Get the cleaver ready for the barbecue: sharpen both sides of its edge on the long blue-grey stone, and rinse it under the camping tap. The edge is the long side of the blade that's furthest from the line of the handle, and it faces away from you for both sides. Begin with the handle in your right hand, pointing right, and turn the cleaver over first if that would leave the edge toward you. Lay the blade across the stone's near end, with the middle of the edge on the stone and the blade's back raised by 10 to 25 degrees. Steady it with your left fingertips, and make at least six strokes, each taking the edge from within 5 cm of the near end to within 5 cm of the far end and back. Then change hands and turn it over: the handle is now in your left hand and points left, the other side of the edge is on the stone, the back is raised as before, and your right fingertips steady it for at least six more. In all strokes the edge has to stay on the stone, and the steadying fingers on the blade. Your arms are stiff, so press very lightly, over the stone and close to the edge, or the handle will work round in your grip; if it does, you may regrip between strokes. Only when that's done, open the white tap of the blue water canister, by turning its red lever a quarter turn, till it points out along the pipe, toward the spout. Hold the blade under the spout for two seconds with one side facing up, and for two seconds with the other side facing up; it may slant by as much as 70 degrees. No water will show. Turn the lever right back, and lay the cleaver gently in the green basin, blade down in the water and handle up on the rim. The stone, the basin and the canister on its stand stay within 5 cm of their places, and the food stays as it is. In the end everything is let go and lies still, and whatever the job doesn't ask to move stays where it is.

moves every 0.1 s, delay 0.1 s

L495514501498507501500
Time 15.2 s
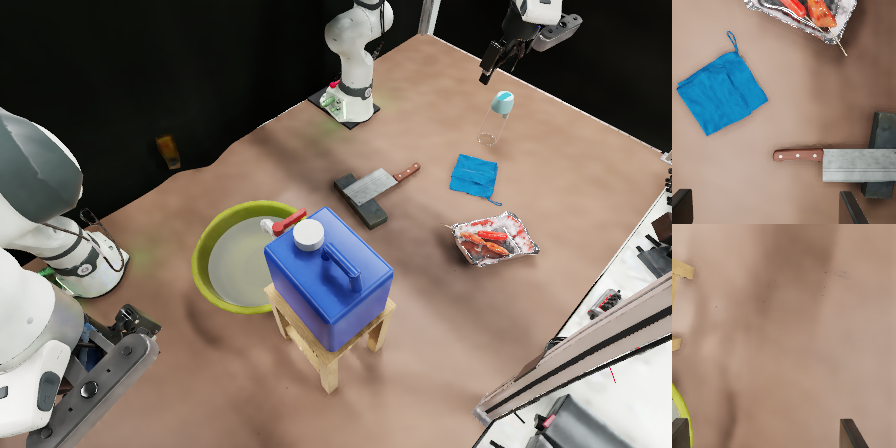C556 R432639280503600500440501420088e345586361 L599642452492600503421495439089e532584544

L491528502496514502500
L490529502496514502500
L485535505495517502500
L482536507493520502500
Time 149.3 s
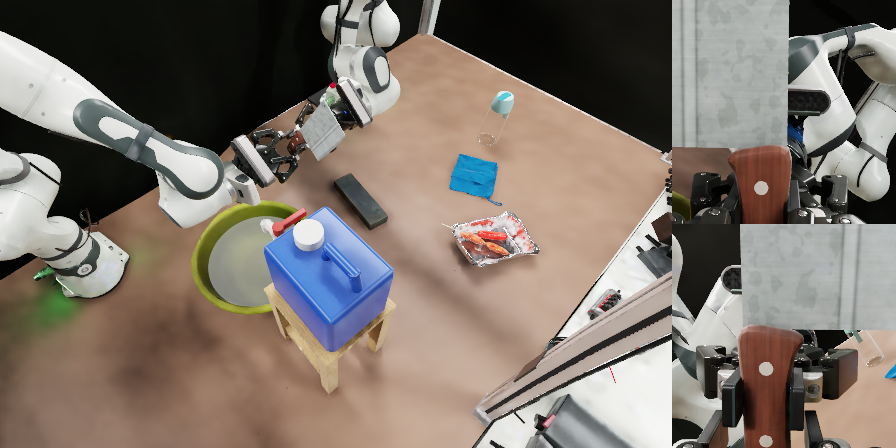C556 R480671431572504569555556439049e347585378 L476664422426493433448443564028e527583551

R476505479497498502500 L508510506504504499490
R475503481495496503500 L513518511506508498490
R481504490494494504500 L522526517510512497490
R487507498492494506500 L528530521512514498490
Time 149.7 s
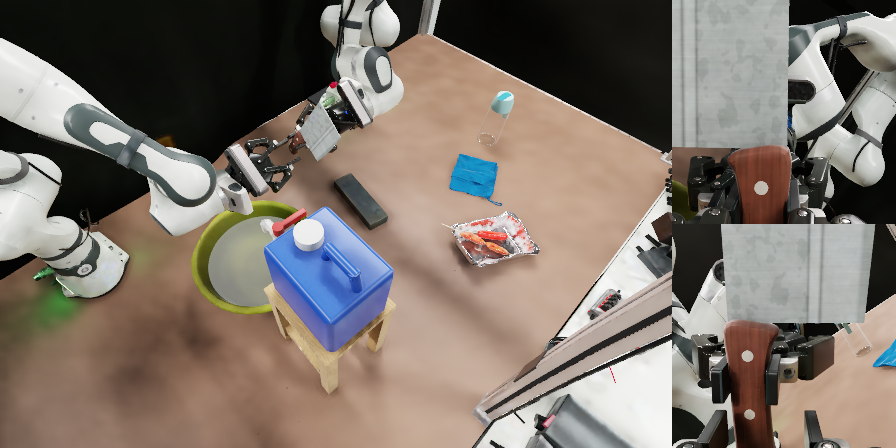C556 R475674425572508569554556437049e344585378 L477667425422497437450443565028e527583550

R492506502493495505500 L523522515510510500490
R498508506493494505491 L522523516511511500490
R503510510492494506491 L520524520513513500490
R506510511492494506493 L517521518512513500490
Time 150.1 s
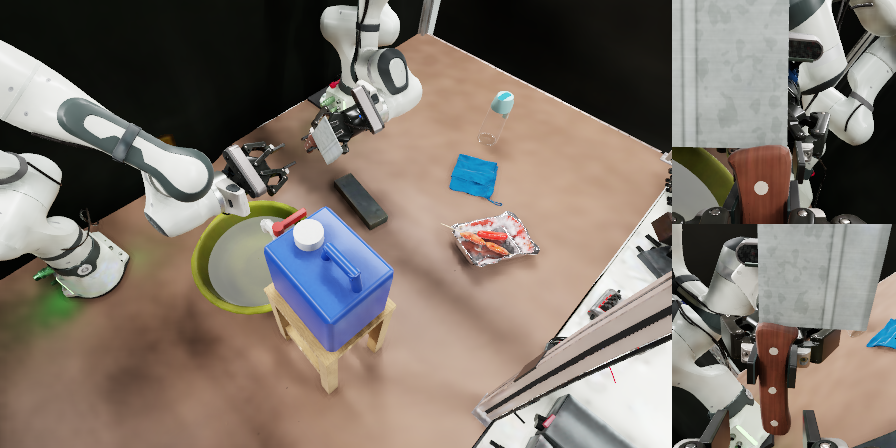C556 R473677424569516570553555436043e342585377 L484674431415506447455439565028e529584549

R510512515491493506494 L521523520514513500490
R513515518491493507493 L523525522515515500490
R513515516492494506495 L519520519513513500490
R515517518491494506494 L522522520514513500490
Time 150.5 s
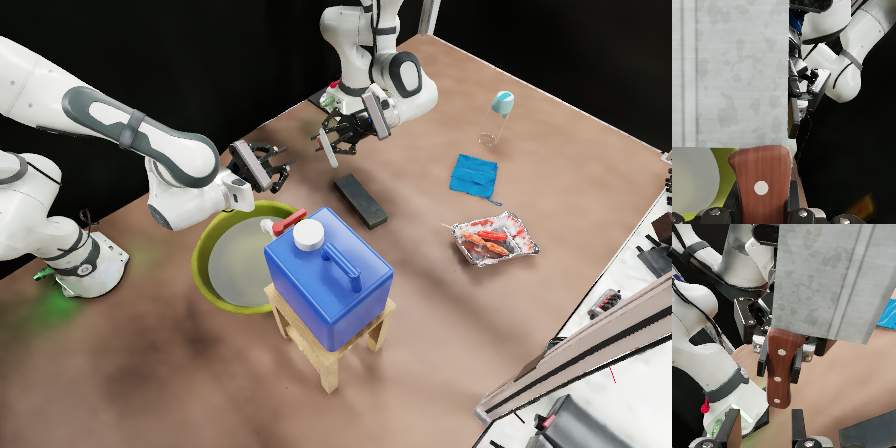C556 R474679426565525571552554434033e343585378 L489681438409515462462433564028e530584545

R516519519491493507494 L523524523516514500490
R515516517492494506495 L519519519514512500490
R517516519491494506493 L522521520515513500490
R518517521491494506493 L524522522517515499490
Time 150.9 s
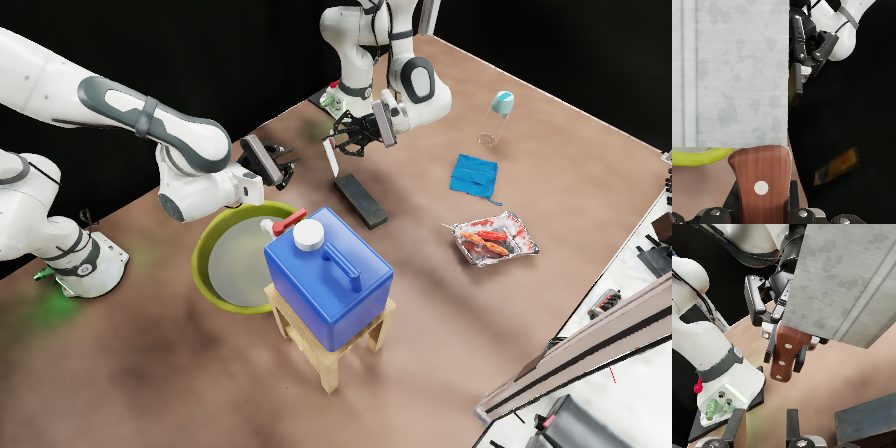C556 R476683429561533572552552432027e347586379 L495688445405522476468427561028e531585538

R515515519492495505495 L520518519515513500490
R517516522492495506494 L524521519516513500490
R517517523491494506494 L526523521517514499490
R516515520492495505494 L521519518514512500490
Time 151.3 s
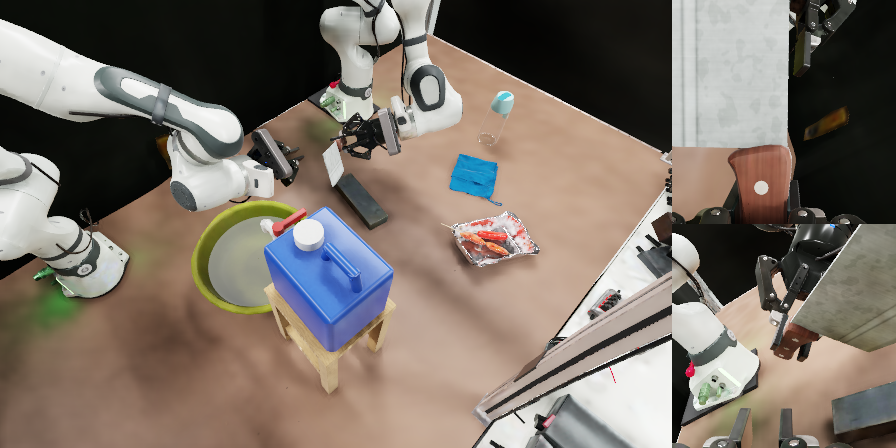C556 R479686434556541572551551431017e351587380 L501694451404528492473421555028e531588531

R518516523491495505494 L524521518515513499490
R519517525490495505494 L526522520517515499490
R517515521492496504495 L522517517515513499490
R518517524492496504493 L525520518515514499490
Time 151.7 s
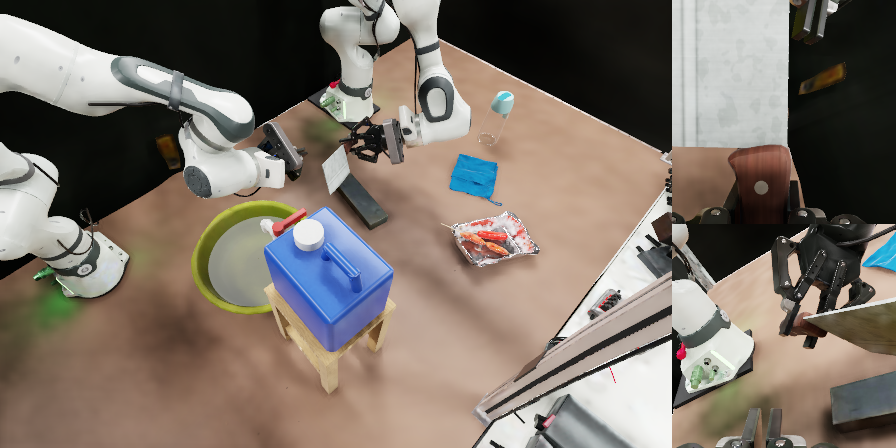C556 R481689439552549570551548429008e356588382 L508701457406532509476416549028e532591522

R520519525491495505493 L527522520516515498490
R518517521492496504495 L523517517514513499490
R521519523491496504500 L525519518515514498490
R523522524490496504500 L528520521516517497490
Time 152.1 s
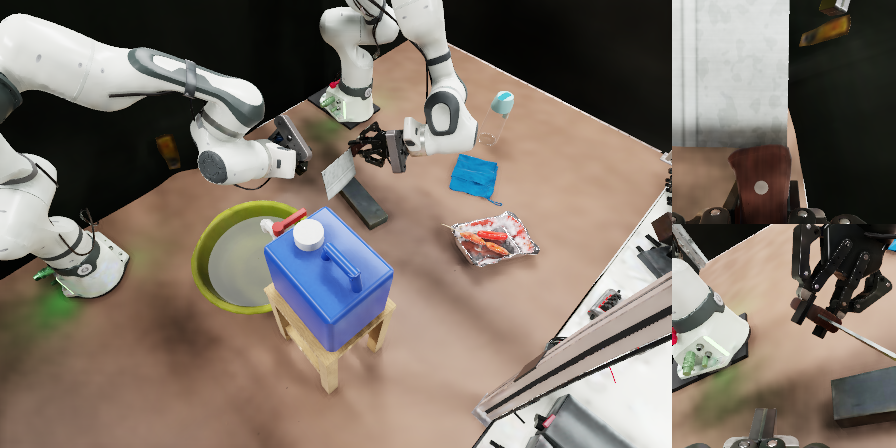C556 R484693444547556568551546427000e361590384 L515708463410535526478412543028e533597512

R520519519492497503500 L522514517513513498490
R523523520492497503500 L523515519513515497490
R525527519491497502500 L525517522514517496490
R530533518489498503500 L527517528514521495490
